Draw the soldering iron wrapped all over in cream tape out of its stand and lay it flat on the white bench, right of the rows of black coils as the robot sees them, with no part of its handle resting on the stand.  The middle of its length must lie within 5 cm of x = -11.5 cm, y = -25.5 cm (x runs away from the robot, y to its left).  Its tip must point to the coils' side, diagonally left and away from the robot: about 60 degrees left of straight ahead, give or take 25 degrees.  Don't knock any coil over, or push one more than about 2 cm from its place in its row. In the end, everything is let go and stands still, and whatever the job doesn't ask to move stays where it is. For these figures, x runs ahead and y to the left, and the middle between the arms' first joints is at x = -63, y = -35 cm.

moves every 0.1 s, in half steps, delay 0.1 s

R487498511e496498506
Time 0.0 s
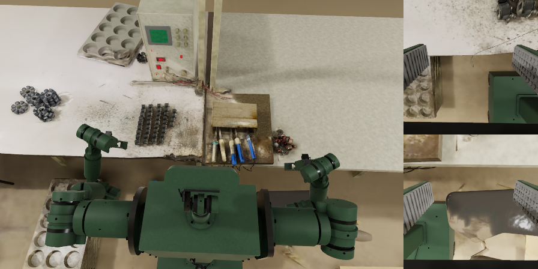C560 R610775359503595530600498496085e615762310 L392775388501596529600501493087e383758331

R452496542502494502500e489490525
R406492577504486506500e480482543
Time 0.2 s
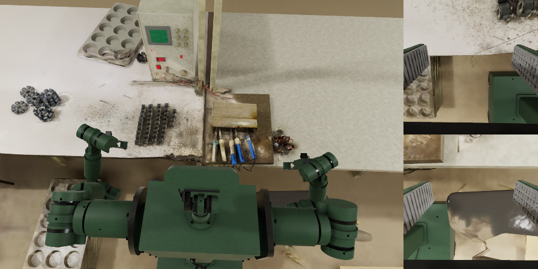C560 R605775363502595531600499498085e613761312 L392775388501596529600501493086e383758331

R363488595504484506500e469470562
R331488599502482506500e462458576
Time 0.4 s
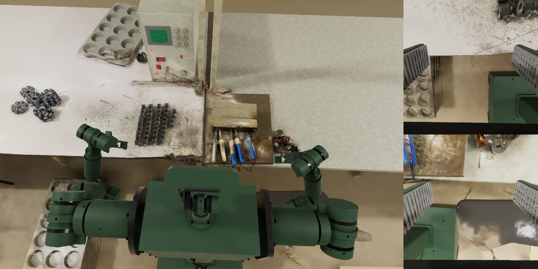C560 R585774376496594533600502506085e609757321 L392775388501596529600501493086e383758331

R310492592502482504500e456448580
R308500578502488502500e450440581
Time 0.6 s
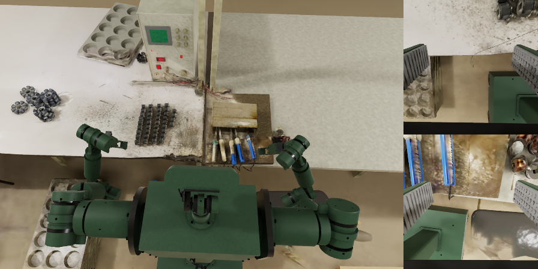C560 R564773385493594533599504511085e604751329 L392775388501596529600501493086e383758331

R319508561500492500500e448434575
R344516548500496496500e449430567
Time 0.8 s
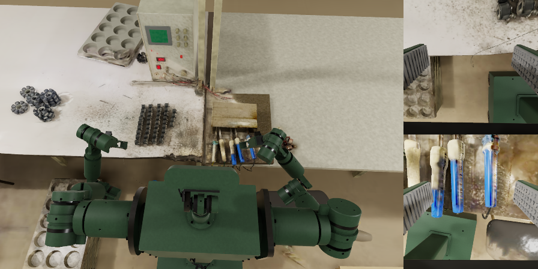C560 R549774390492594532599504514085e600746335 L392775388501596529600501493086e383758331

R374522538502502494500e453432556
R407522531502506494500e458442542
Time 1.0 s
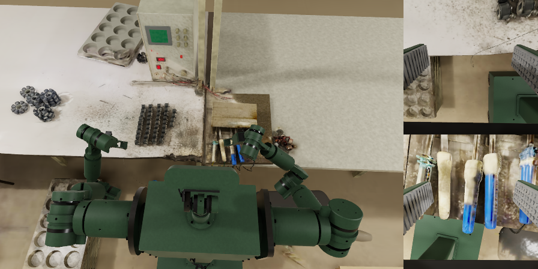C560 R533778395494594533599502512085e594737342 L392775388501596529600501493086e383758331

R439516525502508496500e467454530
R469508518502504498500e481472517
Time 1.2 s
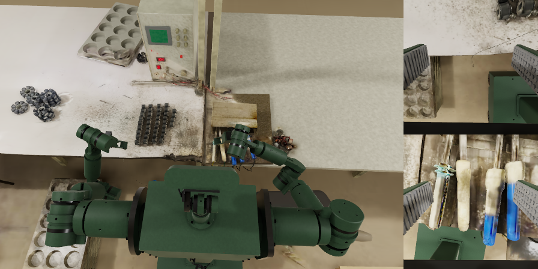C560 R528779397496594533600501510085e592734344 L392775388501596529600501493086e383758331

R490502508e492490506
hold
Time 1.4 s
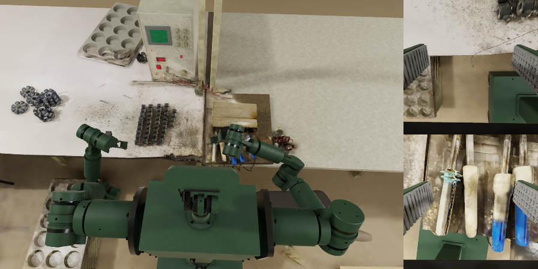C560 R527779398497594534600500509085e591733345 L392775388501596529600501493086e383758331

hold
hold
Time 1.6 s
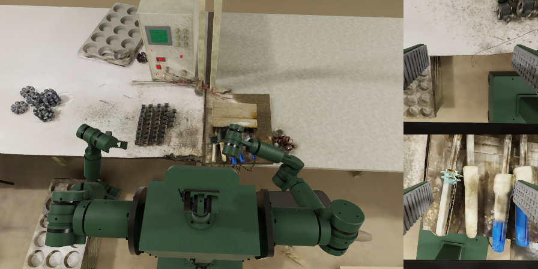C560 R527779398497594534600500510085e591733345 L392775388501596529600501493086e383758331

hold
R500506490500500500460
R501512480500500498460
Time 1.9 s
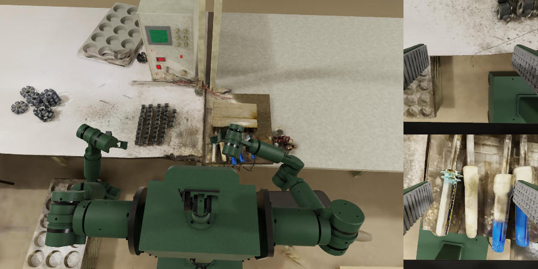C560 R527780397497594534600500510067e591733344 L392775388501596529600501493086e383758331

R501514478500502498463
R501514480500502500483e491530478
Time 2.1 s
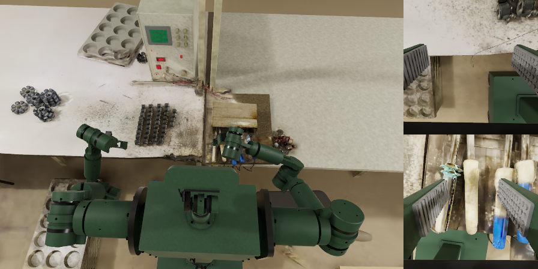C560 R527781395498594534600499509037e591735343 L392775388501596529600501493086e383758331

R501516480e493532476
R499520476500500500505
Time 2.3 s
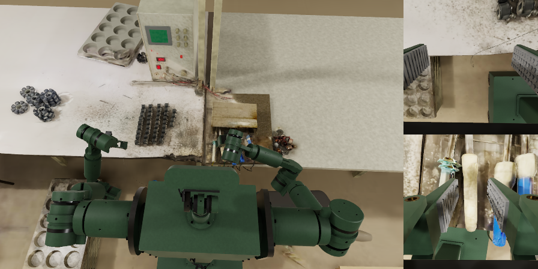C560 R527783393497594534600499509037e590738341 L392775388501596529600501493086e383758331

R499520482
R499520484
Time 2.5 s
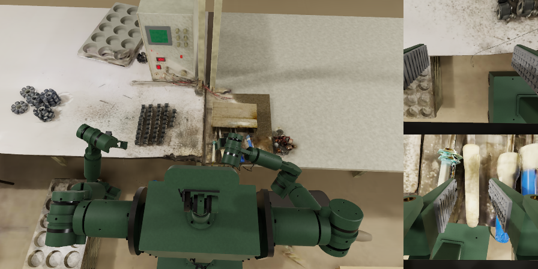C560 R527785390498594534600499509037e590740340 L392775388501596529600501493086e383758331

R501522488
R502524492
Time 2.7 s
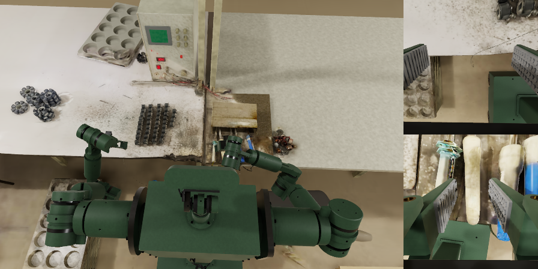C560 R527787390498594534600499509037e591741339 L392775388501596529600501493086e383758331

R502526496
R500526498
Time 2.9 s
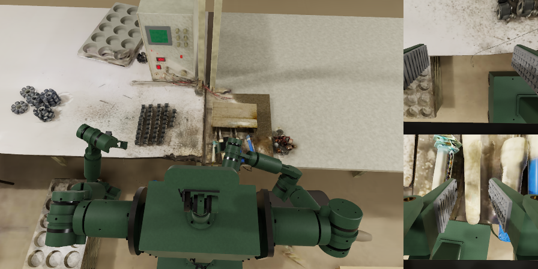C560 R527790389498594534600499509037e592743337 L392775388501596529600501493086e383758331

R500524500
R502520500
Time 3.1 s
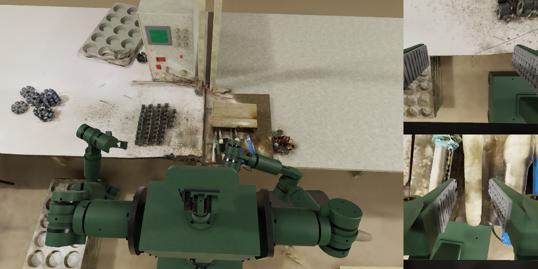C560 R527792389498594534600499509037e592743337 L392775388501596529600501493086e383758331

R502514500
R502512500
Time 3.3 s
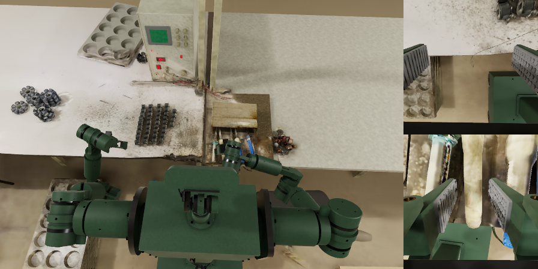C560 R527794389498594534600499509037e592744336 L392775388501596529600501493086e383758331

R500508500
R500506500
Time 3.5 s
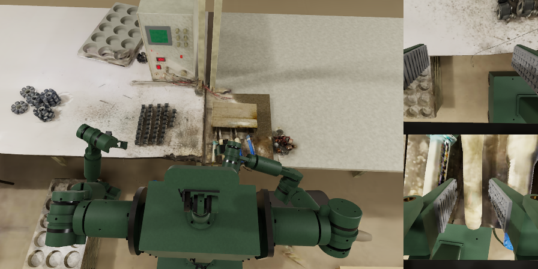C560 R527795389498594534600499509037e593744336 L392775388501596529600501493086e383758331

R500504500500500500473
R500502500500500500473
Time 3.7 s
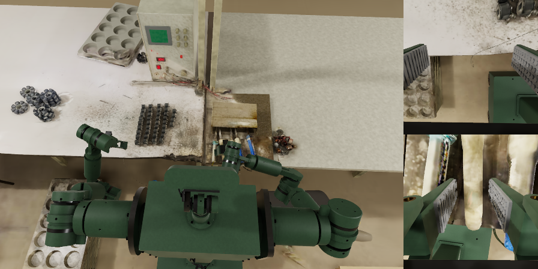C560 R527795389498594534600499509026e593744336 L392775388501596529600501493086e383758331

R502500500500500500481
R502500500500500500489
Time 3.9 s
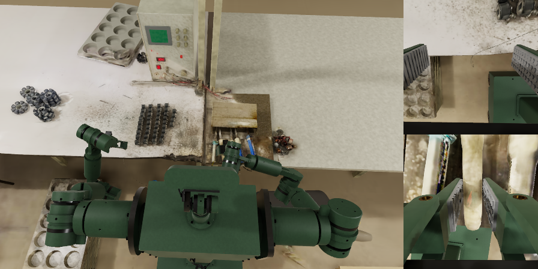C560 R527795389498594534600499509023e593744336 L392775388501596529600501493086e383758331

R500500500500500500489
R500500500500500500489
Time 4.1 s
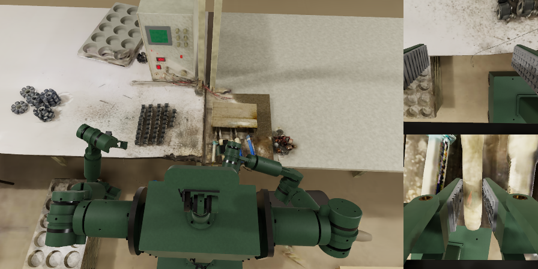C560 R527795389498594534600499509023e593744336 L392775388501596529600501493086e383758331

R500494498
R500486496
R500480492
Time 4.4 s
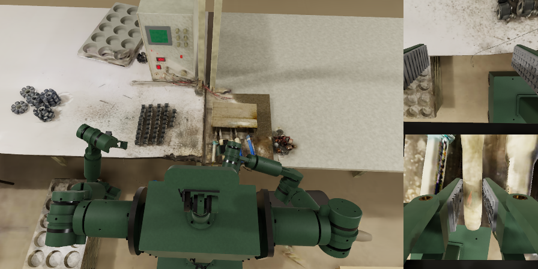C560 R527794389498594534600499509023e593744336 L392775388501596529600501493086e383758331

R501478488
R501480486
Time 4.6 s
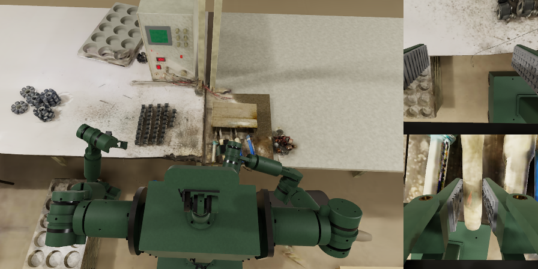C560 R528791387498594534600499509023e592744336 L392775388501596529600501493086e383758331

R499480484
R499482480
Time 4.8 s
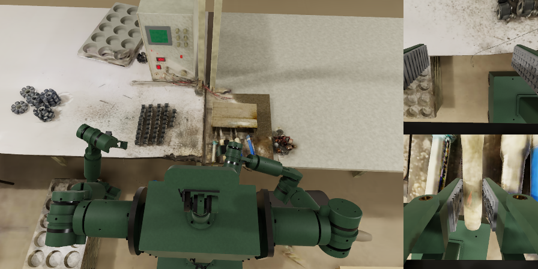C560 R528789385498594534600499509023e592744336 L392775388501596529600501493086e383758331

R501482480
R501484480
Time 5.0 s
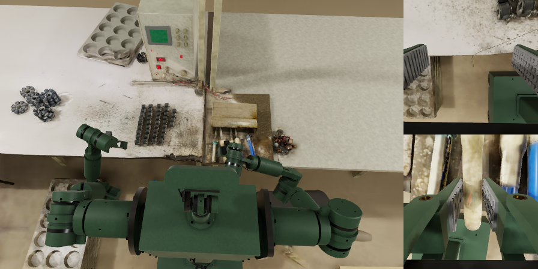C560 R528788383498594534600499509023e591744336 L392775388501596529600501493086e383758331

R501484478
R501484478
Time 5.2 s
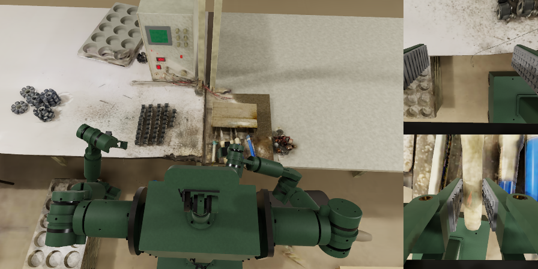C560 R528786381498594534600499509023e591744336 L392775388501596529600501493086e383758331

R501486478
R501486478
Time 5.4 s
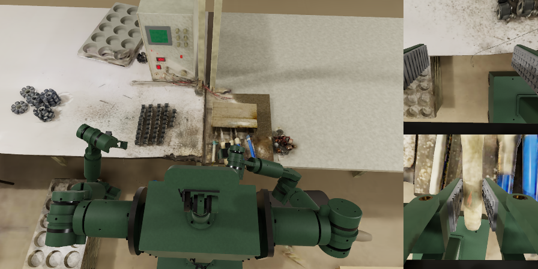C560 R528785379498594534600499509023e590744336 L392775388501596529600501493086e383758331

R499484478
R499484478
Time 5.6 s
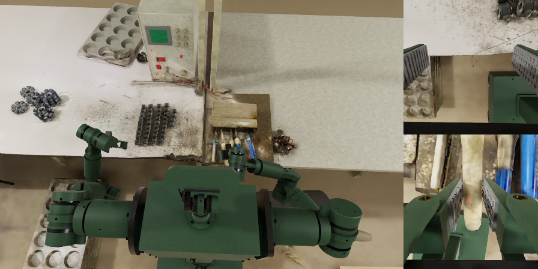C560 R528783376498594534600499509023e590745335 L392775388501596529600501493086e383758331

R501484480
R501490488
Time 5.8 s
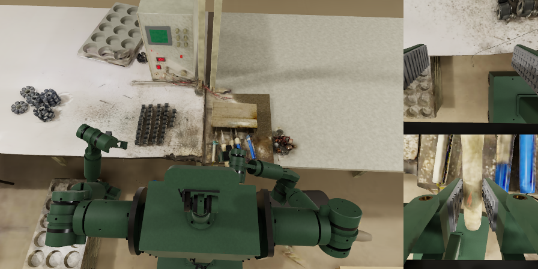C560 R529781374498594534600499509023e589745335 L392775388501596529600501493086e383758331

R498496496
hold
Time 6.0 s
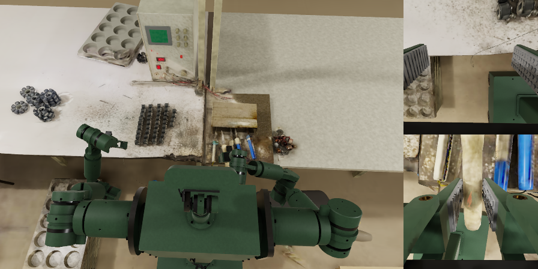C560 R528781373498594534600499509023e589745335 L392775388501596529600501493086e383758331

hold
R492502502498496500490e500498502
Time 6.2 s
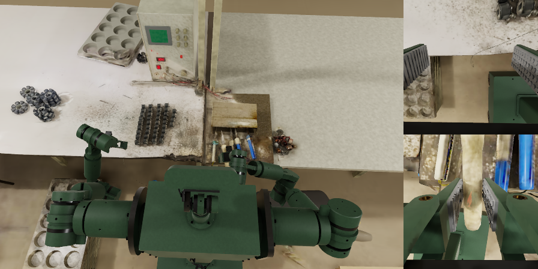C560 R528781373498594534600499509023e588745335 L392775388501596529600501493086e383758331

R470508509498486500490e493488510
R443512519498474498490e485478517
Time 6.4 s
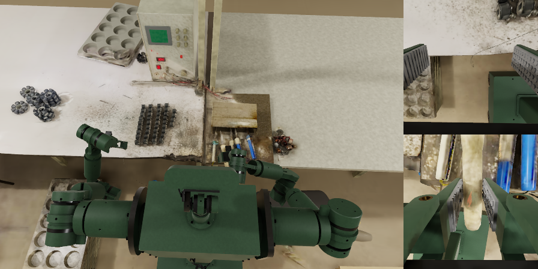C560 R525782374496594533599499514023e588743336 L392775388501596529600501493086e383758331

R423516526496464496490e475466523
R409516531496458496490e469458528
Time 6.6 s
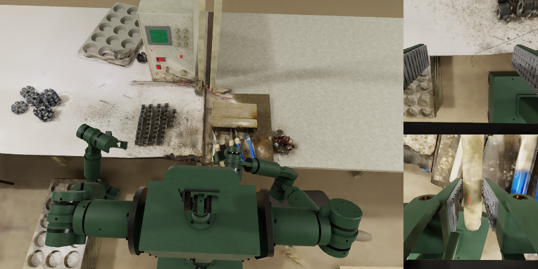C560 R517784377493595531596499528023e585740339 L392775388501596529600501493086e383758331

R406516535496458498490e467454528
R406514541498458500490e467452526
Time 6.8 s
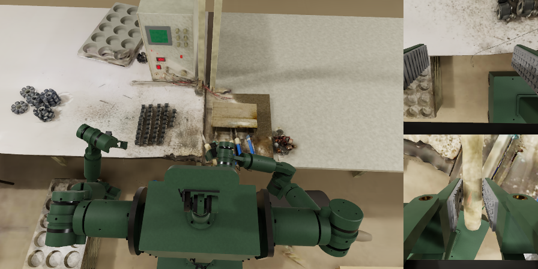C560 R506786380488595527590499544023e582735342 L392775388501596529600501493086e383758331

R412508544502462502490e469452524
R422502546502466504490e473454519
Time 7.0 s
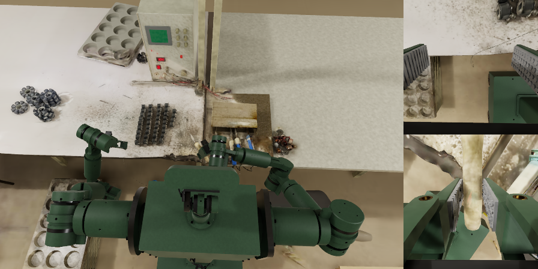C560 R496787385483595526582499557022e578730344 L392775388501596529600501493086e383758331

R436498543504472504490e477460515
R454496536504482504490e481470511
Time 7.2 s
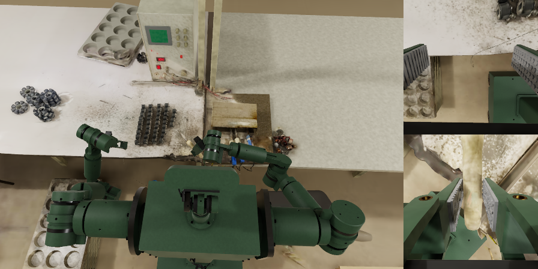C560 R489787390479595525575500566022e576726346 L392775388501596529600501493086e383758331

R475496521502490502490e488482505
R490498508e496494502
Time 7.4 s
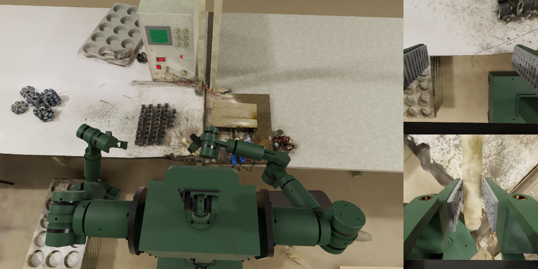C560 R486787393477594524573500569022e574724346 L392775388501596529600501493086e383758331

hold
hold
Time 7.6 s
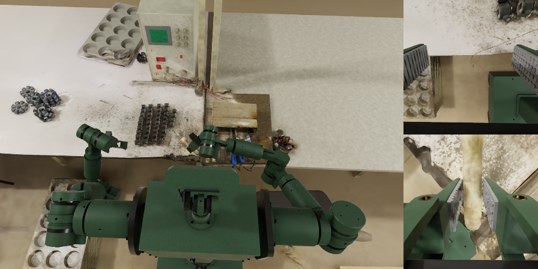C560 R486787393477594524573500569022e574723347 L392775388501596529600501493086e383758331

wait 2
R498510500
R498520500
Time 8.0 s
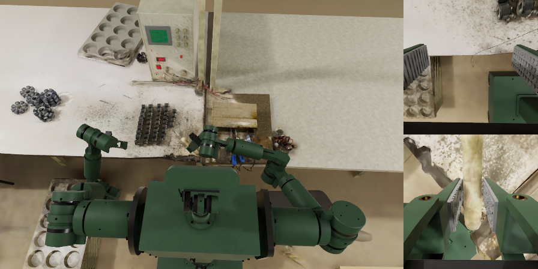C560 R485787393477594525573500569022e574724346 L392775388501596529600501493086e383758331

R500514500e493528482
R500514500e489530481
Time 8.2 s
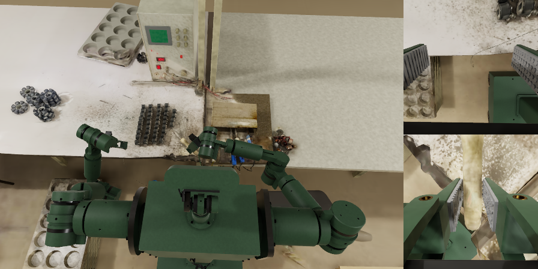C560 R486789393477594525572499569022e573727344 L392775388501596529600501493086e383758331

R494520496
R498516498500502502490
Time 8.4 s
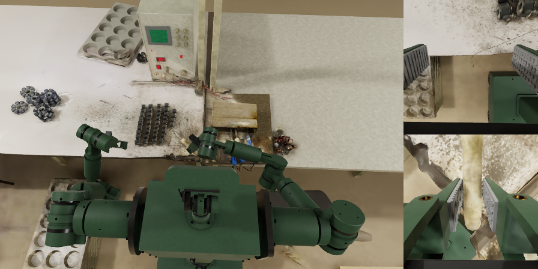C560 R485791393477594525573500569022e573728343 L392775388501596529600501493086e383758331

R500514500
R500516500
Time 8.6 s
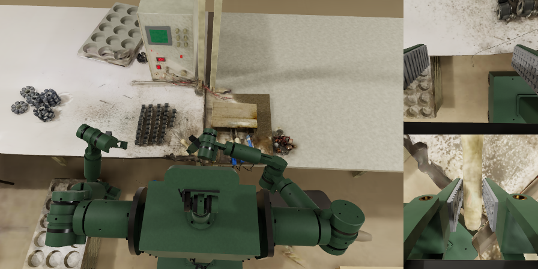C560 R485792393476594525573500568022e573729343 L392775388501596529600501493086e383758331

R500514500e493516486
R500512500e491516486
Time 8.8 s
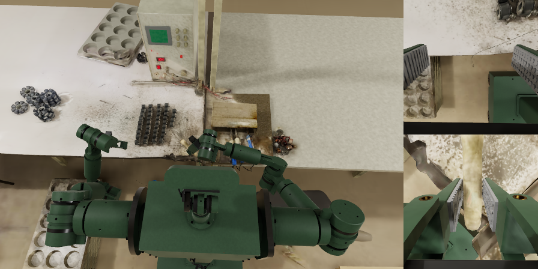C560 R485794393476594525573500568022e572730342 L392775388501596529600501493086e383758331

R498510498
R500510500
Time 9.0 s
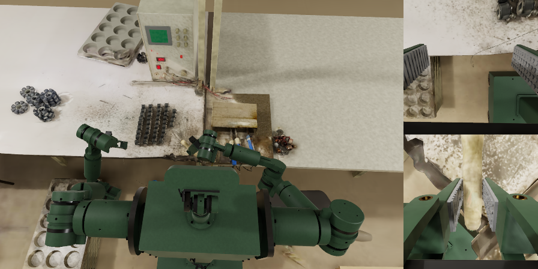C560 R485795393476594525573500568022e572732341 L392775388501596529600501493086e383758331

R500510500
R500508500
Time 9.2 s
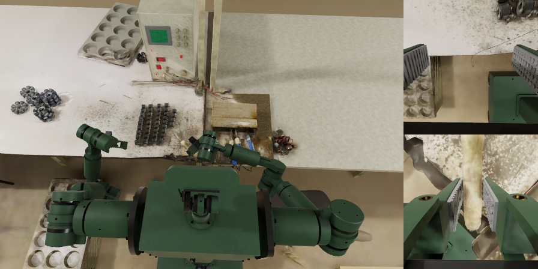C560 R485796393476594525573500568022e572732341 L392775388501596529600501493086e383758331

R502508500
R502506500
